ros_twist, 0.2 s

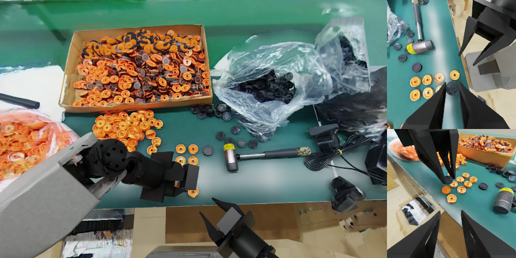R 357 -18 39, 61 62 -49, 71 -70 -1, 42. L 411 47 65, -9 -60 -79, -99 15 -1, 25. Camera 345 23 547, 40 0 -92, 1 -100 0

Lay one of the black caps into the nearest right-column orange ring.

right_twist: {linear: {x: 0.000, y: 0.000, z: 0.000}, angular: {x: 0.00, y: 0.00, z: 0.00}}
right_gripper: {position: 0.042}
left_twist: {linear: {x: -0.008, y: -0.003, z: -0.023}, angular: {x: 0.00, y: 0.00, z: 0.00}}
left_gripper: {position: 0.019}
